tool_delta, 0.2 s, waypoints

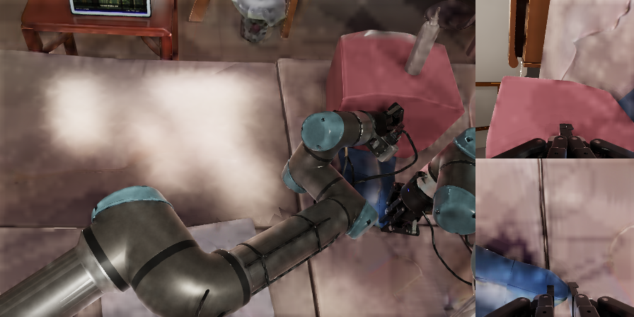R 445 833 455, -15 99 -1, 0 -1 -100, 19. L 473 719 667, 80 39 46, -33 92 -20, 0. Camera 868, 9 80 59, 99 -11 0

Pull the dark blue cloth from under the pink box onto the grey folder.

R498533498499501500481 L500500500500500500501
